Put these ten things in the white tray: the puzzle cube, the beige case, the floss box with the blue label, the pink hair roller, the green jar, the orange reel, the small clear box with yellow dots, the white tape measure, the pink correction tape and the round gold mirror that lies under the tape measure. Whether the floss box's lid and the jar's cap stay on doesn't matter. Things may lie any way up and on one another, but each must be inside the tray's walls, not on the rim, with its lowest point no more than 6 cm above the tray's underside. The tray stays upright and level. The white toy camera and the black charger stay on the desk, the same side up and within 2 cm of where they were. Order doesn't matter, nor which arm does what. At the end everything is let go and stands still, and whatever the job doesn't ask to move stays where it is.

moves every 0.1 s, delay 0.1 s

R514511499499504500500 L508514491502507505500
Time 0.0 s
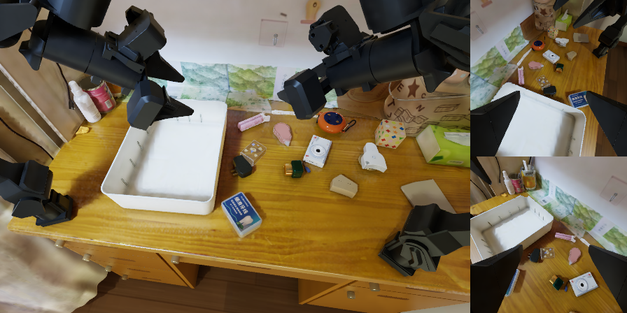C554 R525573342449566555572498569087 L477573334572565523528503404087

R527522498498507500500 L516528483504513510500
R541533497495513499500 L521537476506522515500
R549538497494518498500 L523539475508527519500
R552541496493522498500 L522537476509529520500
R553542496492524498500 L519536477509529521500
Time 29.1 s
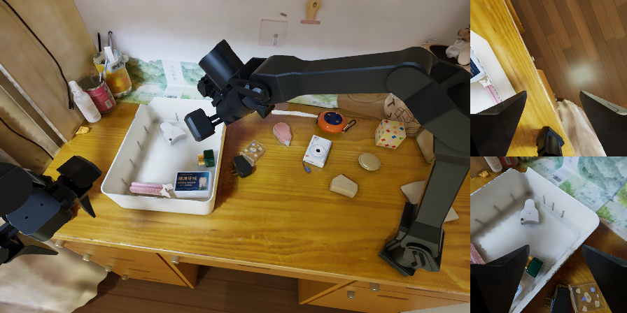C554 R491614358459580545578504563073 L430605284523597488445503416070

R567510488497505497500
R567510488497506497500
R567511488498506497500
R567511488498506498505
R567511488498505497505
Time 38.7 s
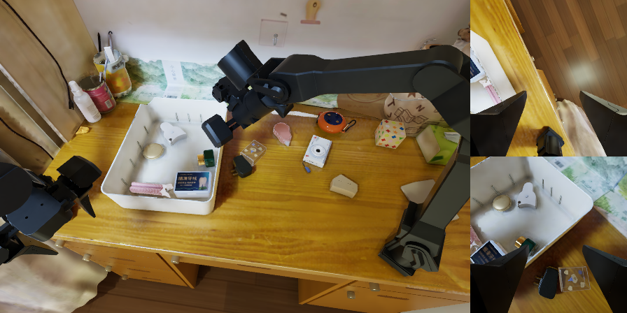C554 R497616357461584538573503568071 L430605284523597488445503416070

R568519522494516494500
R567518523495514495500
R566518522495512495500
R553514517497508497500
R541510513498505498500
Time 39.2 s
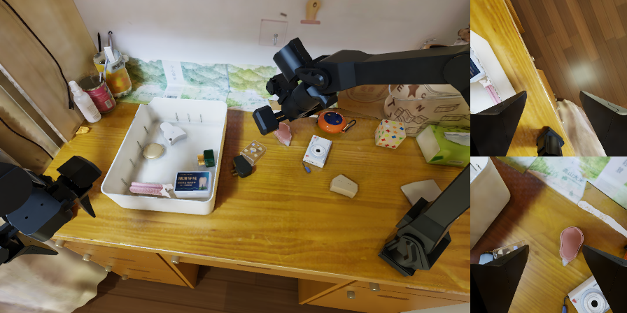C554 R533625368480591537589500546071 L430605284523597488445503416070

R520505507
R506501502
hold
hold
hold
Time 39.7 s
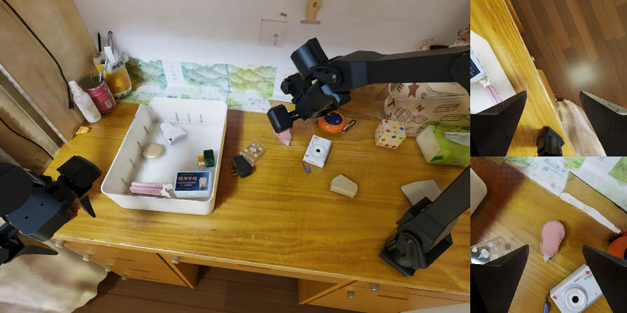C554 R538627370481591537589500546071 L430605284523597488445503416070

hold
R497513507
R493527513
R492534516
R492534515
R494526512
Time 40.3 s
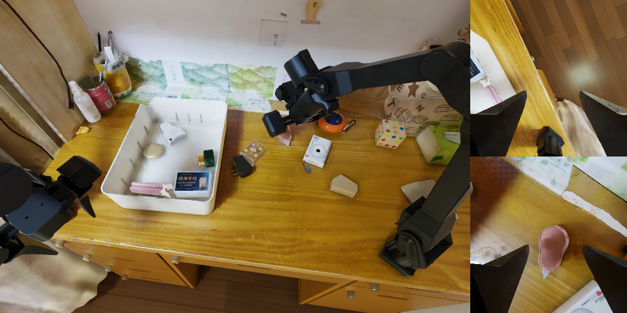C554 R535638375481591537589500545071 L430605284523597488445503416070

R496519509
R497508505501501500460
R499502501501501500460
R500500500500500500460
R500500500500500500460
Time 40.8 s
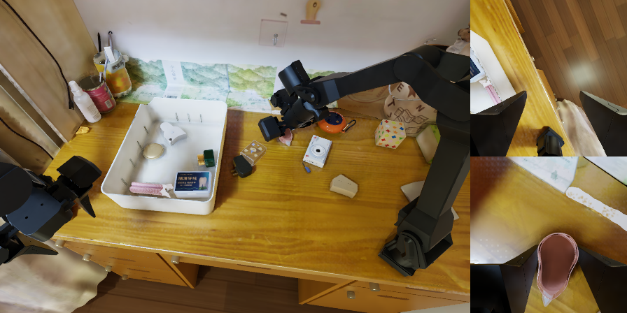C554 R534643377481591537589500545045 L430605284523597488445503416070

R500499501500500500460
R499500500500500500460
R497490499
R495482498
R491467497
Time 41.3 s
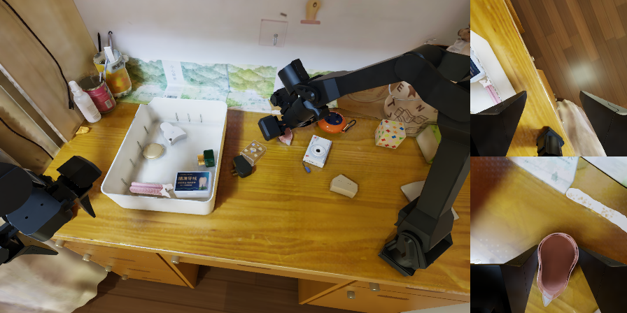C554 R533640377481591537589500545044 L430605284523597488445503416070

R488459495
R489459495
R491465495
R496481498
R499494500
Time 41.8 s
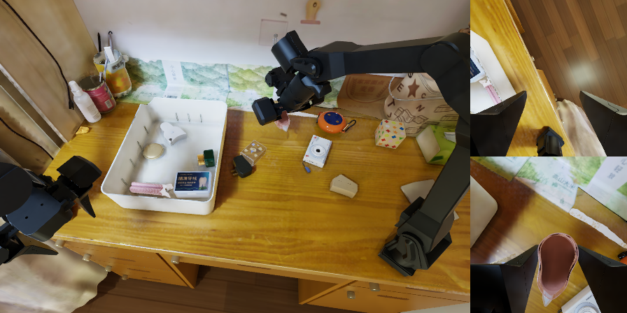C554 R528624375481591537589500545044 L430605284523597488445503416070

hold
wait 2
R484496496500496501490
R468491493501492501490
R449485489502484502490
R439483486503477502490
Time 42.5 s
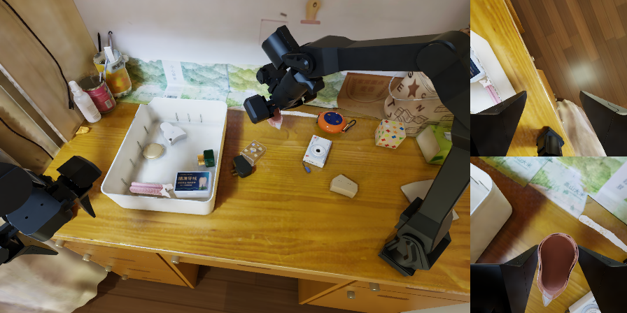C554 R517620373476590537584500554044 L430605284523597488445503416070

R433481485504471502490
R430480484504468502490
R430480484505467502490
R430480483505467502490
R432490484505466502490
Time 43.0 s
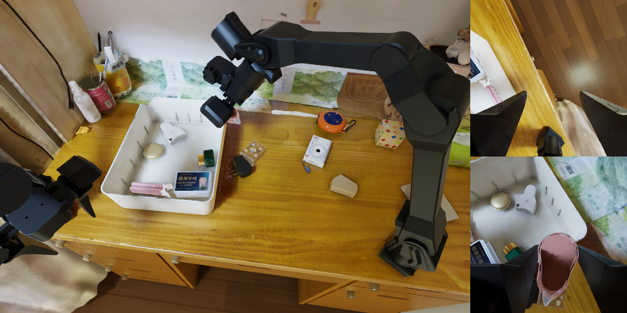C554 R482611366456586524544498590044 L430605284523597488445503416070

R432499484505465502490
R454529490503477502490
R475553495502488501490
R492561499500497500490
R497552501
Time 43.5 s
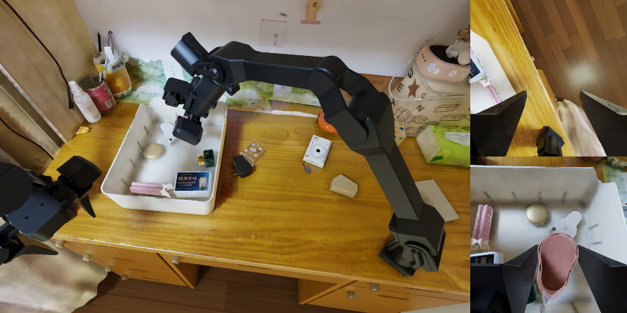C554 R463625361447585509511496599044 L430605284523597488445503416070

R499534501
R499525501
R499514500500500500519
R499505500500499500519
R500501500500500500519
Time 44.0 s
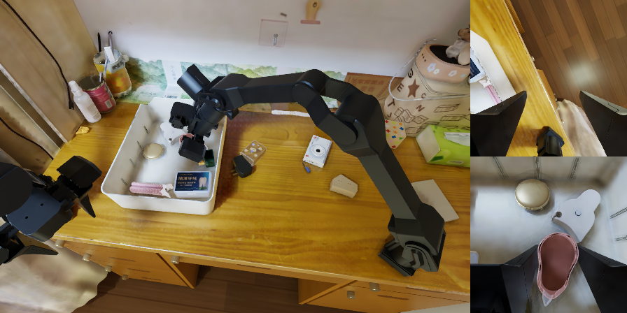C554 R463639361447584509510495599053 L430605284523597488445503416070

hold
hold
hold
hold
R509483499
R518466496
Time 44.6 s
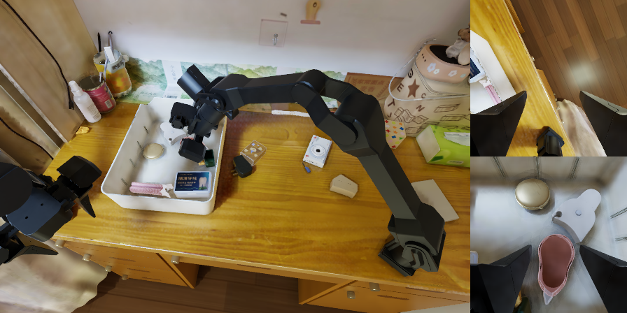C554 R463639361447585509510496599064 L430605284523597488445503416070

R528450494
R534444492
R546455487499502498500
R556467483498504497500
R563490479498506496500
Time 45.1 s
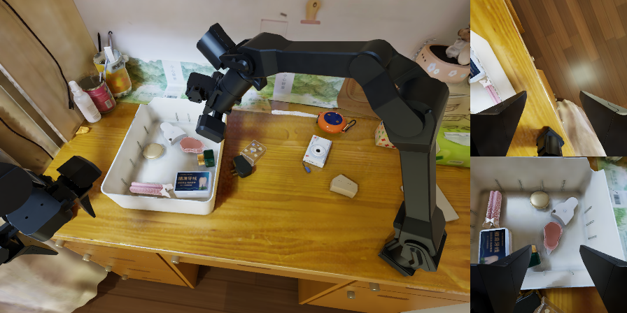C554 R483613356449585510513496599064 L430605284523597488445503416070

R565505479498506496500
R566514477497507496500
R566514477497507495500
R566513477498507495505
R567514478498507496505
